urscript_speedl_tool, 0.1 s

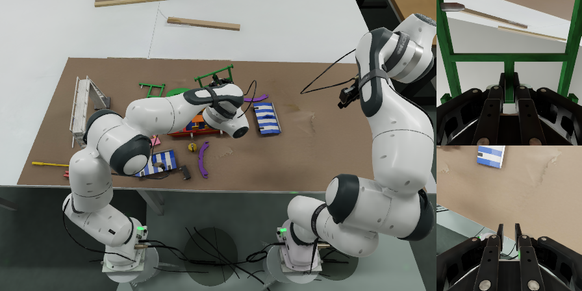R 474 777 575, -20 98 -6, 91 21 37, 19. L 3 925 822, -28 19 94, -94 16 -31, 12. Camera 1126, 2 89 46, 100 -2 0

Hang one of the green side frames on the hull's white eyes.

speedl(in_tool([0.000, 0.000, 0.000, 0.00, 0.00, 0.00]), a=5) # right
rq_move(200) # right
speedl(in_tool([0.129, 0.009, 0.017, 0.27, -0.02, 0.33]), a=5) # left
rq_move(254) # left
